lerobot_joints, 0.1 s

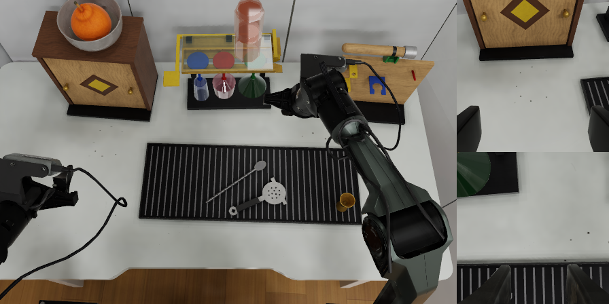R joints 18 107 -91 -9 55 26, 445 -188 203, 38 3 -92, -6 -100 -6, 35. L joints 12 49 -29 -35 24 43, 275 303 258, 81 -11 -57, -14 -99 -1, 69. Camera -2 -38 1001, 39 0 -92, 0 -100 0
{"right_j1.pos": 18.2, "right_j2.pos": 106.8, "right_j3.pos": -90.7, "right_j4.pos": -8.7, "right_j5.pos": 55.3, "right_j6.pos": 26.3, "right_grip.pos": 35, "left_j1.pos": 11.9, "left_j2.pos": 49.4, "left_j3.pos": -28.8, "left_j4.pos": -34.7, "left_j5.pos": 24.5, "left_j6.pos": 43.3, "left_grip.pos": 69}

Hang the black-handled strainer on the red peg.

{"right_j1.pos": 20.4, "right_j2.pos": 106.3, "right_j3.pos": -89.3, "right_j4.pos": -7.8, "right_j5.pos": 56.6, "right_j6.pos": 18.6, "right_grip.pos": 35, "left_j1.pos": 11.9, "left_j2.pos": 49.4, "left_j3.pos": -28.8, "left_j4.pos": -34.7, "left_j5.pos": 24.5, "left_j6.pos": 43.3, "left_grip.pos": 70}
